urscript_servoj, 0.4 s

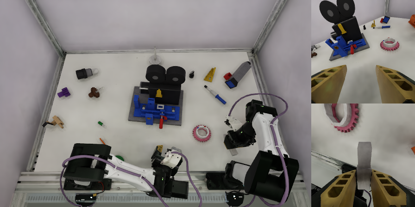R joints -17 68 45 -77 -11 -32, 129 -311 87, -14 23 -96, 22 -94 -26, 26. L joints -99 105 58 -33 -69 -62, 105 -39 105, 91 -21 -36, -31 -91 -27, 61. Camera -159 -4 966, 49 2 -87, 0 -100 -2
servoj([-0.2921, 1.1925, 0.7769, -1.3453, -0.1902, -0.5500]) # right
rq_move(185) # right
servoj([-1.7255, 1.8340, 1.0192, -0.5757, -1.1957, -1.0751]) # left
rq_move(88) # left

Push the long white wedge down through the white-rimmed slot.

servoj([-0.1297, 1.3115, 0.8629, -1.4660, -0.4559, -0.1454]) # right
rq_move(255) # right
servoj([-1.7465, 1.6621, 0.8237, 0.0612, -1.0651, -0.3762]) # left
rq_move(91) # left
